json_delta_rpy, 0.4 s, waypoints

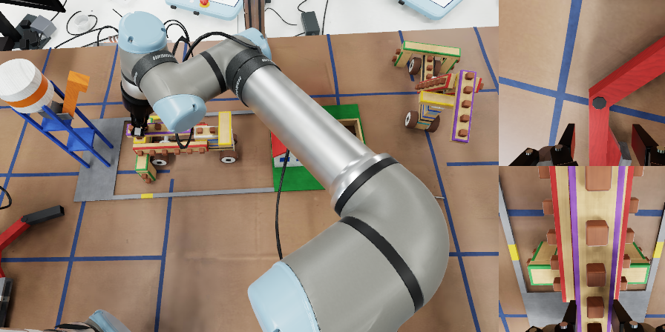R 602 285 158, -1 36 -93, -100 -3 0, 31. L 328 668 80, -23 3 -97, 21 -97 -8, 54. Camera 192 -19 828, 41 5 -91, 0 -100 -5

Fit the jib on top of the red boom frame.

{"right": {"position": {"x": -0.3, "y": -1.4, "z": -8.5}, "rotation": {"roll": 0.4, "pitch": 0.0, "yaw": -0.4}, "grip": 0.00}, "left": {"position": {"x": 0.0, "y": 0.1, "z": 0.1}}}
